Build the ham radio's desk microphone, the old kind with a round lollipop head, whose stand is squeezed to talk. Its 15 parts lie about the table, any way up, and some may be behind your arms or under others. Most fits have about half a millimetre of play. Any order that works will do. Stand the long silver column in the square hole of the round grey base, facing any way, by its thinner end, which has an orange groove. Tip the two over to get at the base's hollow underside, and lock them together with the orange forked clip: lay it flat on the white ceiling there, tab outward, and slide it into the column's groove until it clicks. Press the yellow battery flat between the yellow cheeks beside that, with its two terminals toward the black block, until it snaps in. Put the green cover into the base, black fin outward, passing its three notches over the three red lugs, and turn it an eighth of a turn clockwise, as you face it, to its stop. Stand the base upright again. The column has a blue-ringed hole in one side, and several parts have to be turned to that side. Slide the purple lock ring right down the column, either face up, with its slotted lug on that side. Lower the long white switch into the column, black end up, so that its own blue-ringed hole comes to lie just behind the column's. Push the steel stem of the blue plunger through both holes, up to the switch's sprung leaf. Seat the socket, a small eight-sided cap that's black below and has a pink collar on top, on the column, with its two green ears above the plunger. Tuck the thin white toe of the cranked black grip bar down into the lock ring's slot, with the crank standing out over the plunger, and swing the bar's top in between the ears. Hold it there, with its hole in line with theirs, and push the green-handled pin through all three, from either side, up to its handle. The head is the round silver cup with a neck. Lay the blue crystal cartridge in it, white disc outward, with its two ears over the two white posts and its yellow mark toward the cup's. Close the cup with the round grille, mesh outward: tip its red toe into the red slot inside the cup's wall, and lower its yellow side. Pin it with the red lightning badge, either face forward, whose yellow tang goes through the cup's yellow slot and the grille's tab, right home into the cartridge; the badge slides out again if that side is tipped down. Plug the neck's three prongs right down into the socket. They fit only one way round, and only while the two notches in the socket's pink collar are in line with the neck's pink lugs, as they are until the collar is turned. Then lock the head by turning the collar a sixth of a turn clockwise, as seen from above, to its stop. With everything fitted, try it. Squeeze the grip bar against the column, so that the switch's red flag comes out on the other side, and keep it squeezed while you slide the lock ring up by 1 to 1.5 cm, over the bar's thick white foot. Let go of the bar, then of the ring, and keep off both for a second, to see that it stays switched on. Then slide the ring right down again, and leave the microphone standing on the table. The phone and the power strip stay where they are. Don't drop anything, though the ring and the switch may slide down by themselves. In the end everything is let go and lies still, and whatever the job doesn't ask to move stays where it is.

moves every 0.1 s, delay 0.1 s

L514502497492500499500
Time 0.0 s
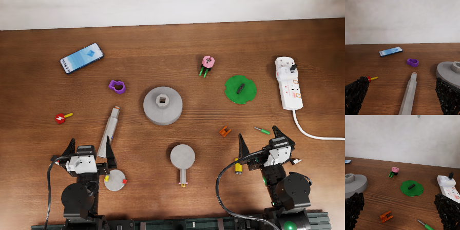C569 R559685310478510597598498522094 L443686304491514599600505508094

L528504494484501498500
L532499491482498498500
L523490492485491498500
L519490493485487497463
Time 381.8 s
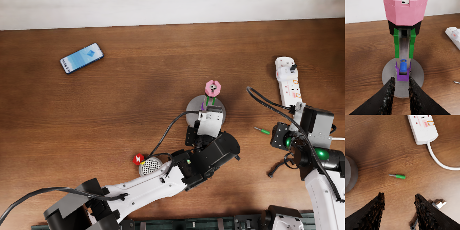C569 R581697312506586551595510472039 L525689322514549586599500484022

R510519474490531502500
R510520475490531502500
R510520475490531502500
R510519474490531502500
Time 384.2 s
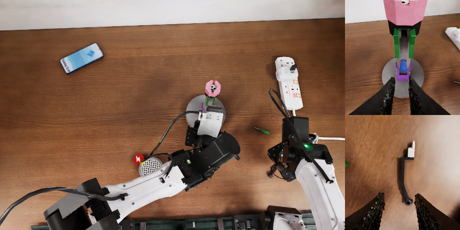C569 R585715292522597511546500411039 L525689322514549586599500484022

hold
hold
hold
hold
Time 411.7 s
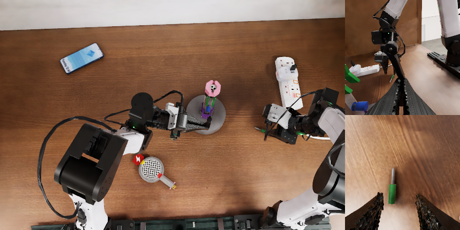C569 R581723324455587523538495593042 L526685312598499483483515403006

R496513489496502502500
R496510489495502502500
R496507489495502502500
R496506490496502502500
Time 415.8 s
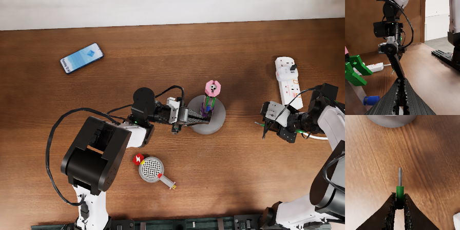C569 R576714323454586520535497593009 L527687318599499484484516403006

R474460510502496500492 L500502500
R474461510502496500492 L500503497
R474459510502496500492 L500502497
R473459510502496500492 L500502497
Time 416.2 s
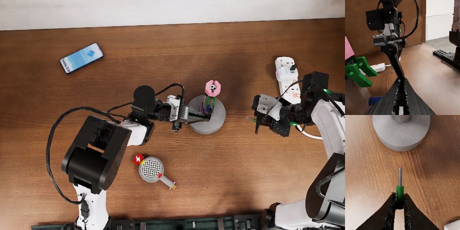C569 R566704324452586516529498596009 L527687319599499484485517403006

R474460510502496500492 L500502497
R473460510501496500492 L500502497
R472461510500495500492 L500501498
R474466510500496500492
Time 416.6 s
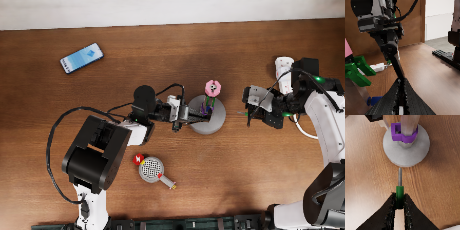C569 R557693326451586512523499597009 L527687318599499483484517403006

R478471509500497500492
R482477507499498500492
R484480507499498500492
R486483507
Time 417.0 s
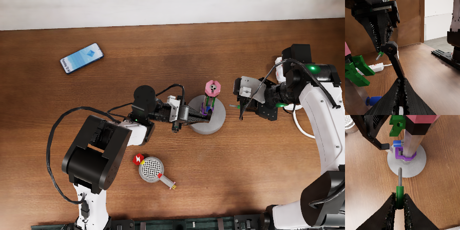C569 R550684327451586511518498598009 L527687318599499483483517403006

R488486506499498500492
R491490505
R491494504
R491496503
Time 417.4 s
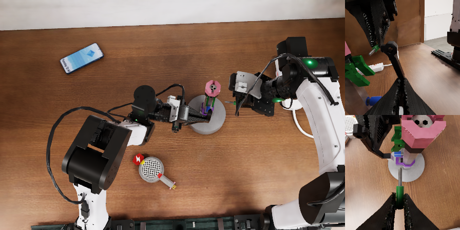C569 R547680328450586510517498599009 L527687318599499483483517403006

R490496503
R489495504
R489495505
R491496504
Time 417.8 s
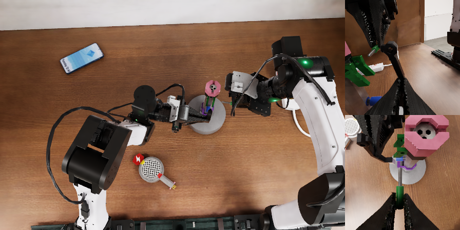C569 R544679328451586509516499599009 L527687318599499483483517403006

R495497504
R497497504
R497497505
R497497505
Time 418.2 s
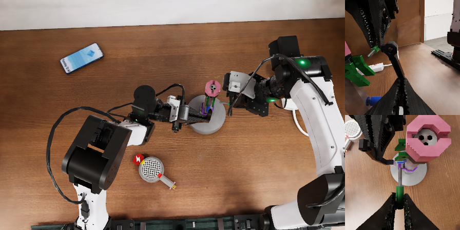C569 R543679327451587509517500599009 L527687318599499483483517403006

R497497505
R498498503
R499499501
hold
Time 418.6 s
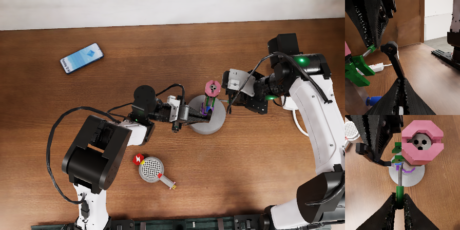C569 R543679329451586509517499599009 L527687318599499483483517403006

hold
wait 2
R497500499 L500502504
R494501499500499500492 L500503508499500500495
R495500499 L500503510
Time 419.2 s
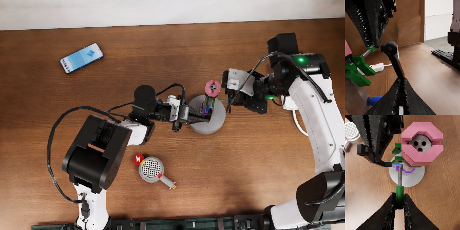C569 R542678329451586509516499599009 L527688319599499483483517403006

L499502510
L498501507
L498502506
L499503506497500501495
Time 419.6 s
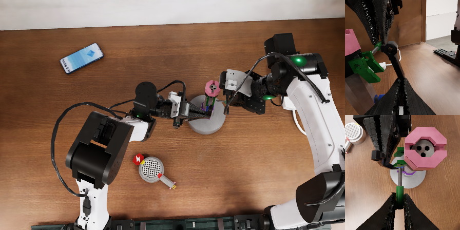C569 R541678328451586508516499599009 L528689322599499483483517403006

L499502505
L498503505495500501495
L498504506493500501495
L498505505493500501495
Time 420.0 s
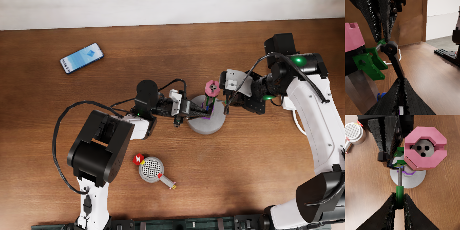C569 R541678328451587508516499599009 L528690323599500483483514402006

L498503503495500501495
L498500501
L498498501
L498498501
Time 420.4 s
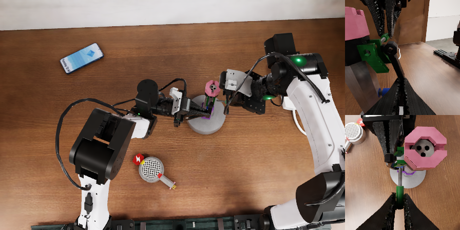C569 R541678328451587508516499599009 L528691324599500483483509402006

L498498501
L498498501
L498499500
hold
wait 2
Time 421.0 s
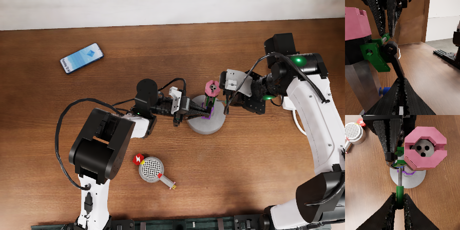C569 R541678328451587508516499599009 L528691324599500483483508402006

L500498502496500500495
L500498504491499501495
L501498507488499502495
L501499508486499502495
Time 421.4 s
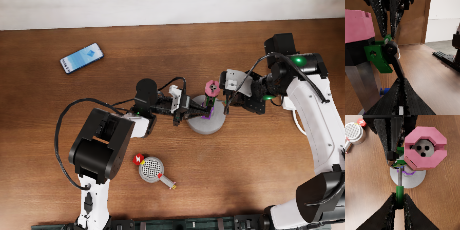C569 R541678328451587508516499599009 L527690325599499483483504402006

L501500506490500502495
L501502503493500501495
L501503501497500501495
L501503501
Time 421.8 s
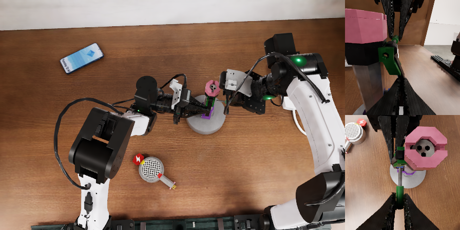C569 R541678328451587508516499599009 L528689326599499483483494402006

L501502502
L501501502
L501501502
hold
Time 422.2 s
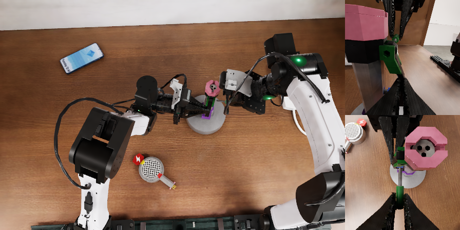C569 R541678328451587508516499599009 L528690326599500483483493402006

hold
hold
R501501501
hold
hold
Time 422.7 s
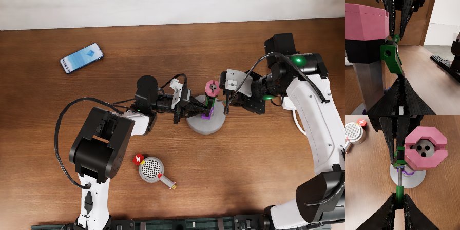C569 R541678328451587508516499599009 L528690327599500483483493402006

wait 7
R499500501
R497501502
R497500502
R497499502
R496497502
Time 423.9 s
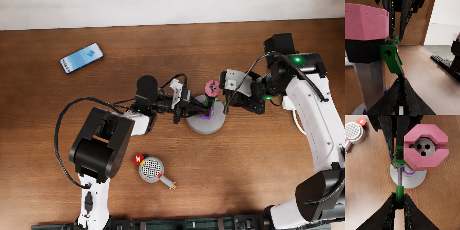C569 R541679328451587508516500599009 L528690327599500483483493402006

R496497502
R496497502
R496497502
R497497502
R497498502
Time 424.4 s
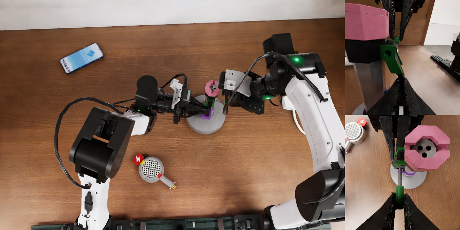C569 R540679328451587507515500599009 L528690327599500483483493402006

R499498503
R499498503502501499492
R499498503
R499498503
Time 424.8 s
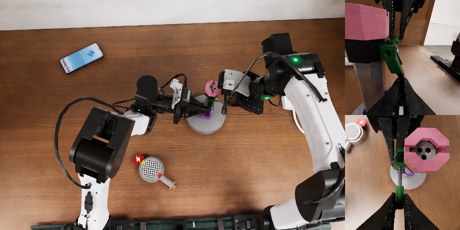C569 R540679329451587508516500599009 L528690327599500483483493402006

R499497502
R498497503501501501492
R497496502
R497496502
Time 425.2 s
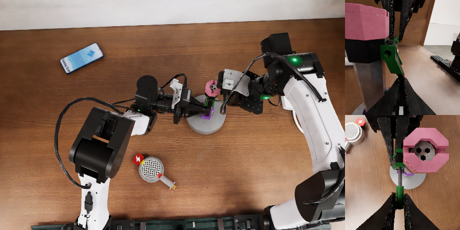C569 R540679329452587508516500599009 L528690327599500483483493402006

R497497501
R497497502
R496497502
R495497501
R494497501
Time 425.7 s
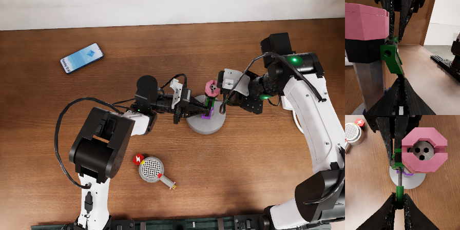C569 R540679329452587508517500598009 L528690327599500483483493402006

R493497501
R493497501
R493497501
R493496500501498502492
